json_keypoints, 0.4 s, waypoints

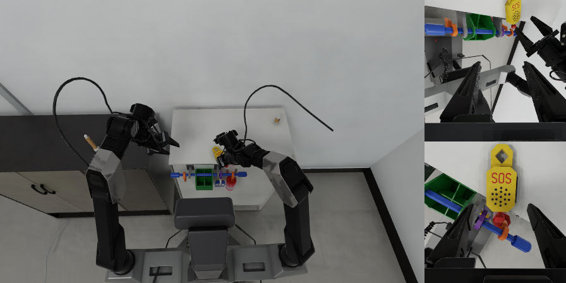R 377 -85 64, 44 24 -86, 47 -88 0, 68. L 354 124 190, 9 -60 -79, 20 -77 61, 52. Camera -81 -7 958, 52 -3 -86, -4 -100 1
{"right": {"points": [323.8, -113.0, 168.1, 356.1, -45.7, 64.3, 397.9, -123.3, 64.4]}, "left": {"points": [343.0, 196.3, 285.1, 361.1, 96.5, 211.7, 346.6, 151.6, 168.2]}}

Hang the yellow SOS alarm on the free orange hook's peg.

{"right": {"points": [348.5, -104.3, 124.9, 379.8, -36.1, 21.3, 420.5, -114.9, 19.7]}, "left": {"points": [343.1, 196.4, 285.2, 361.2, 96.5, 211.9, 346.5, 151.8, 168.2]}}
